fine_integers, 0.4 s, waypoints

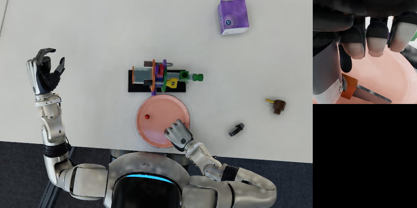R 139 -75 29, 11 -6 -99, -57 -82 -1, 17, tips -10 -82 123, -12 -112 122, -1 -82 78, 13 -84 74, 29 -88 66. L 305 279 265, 80 -60 3, 49 67 56, 23, tips 21 72 133, 19 108 131, 20 80 83, 32 82 74, 44 86 63. Camera 132 -11 899, 12 2 -99, 13 -99 0
13901,-7497,2888,29658,-9317,1974,1736,-1042,-8250,12278,-1189,-11208,12248,-126,-8227,7785,1314,-8441,7357,2852,-8838,6633,30514,27896,26541,9021,12538,-382,2308,2093,7215,13263,1899,10771,13121,1955,8010,8256,3210,8236,7423,4431,8575,6321

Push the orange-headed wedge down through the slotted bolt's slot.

14062,-7679,1736,29618,-9369,1809,2092,-1041,-8251,12278,-1190,-11209,12248,-126,-8227,7784,1313,-8444,7341,2852,-8839,6632,30505,27869,26559,9020,12533,-394,2621,2110,7291,13237,1902,10742,13109,1951,8012,8249,3209,8236,7422,4431,8576,6321
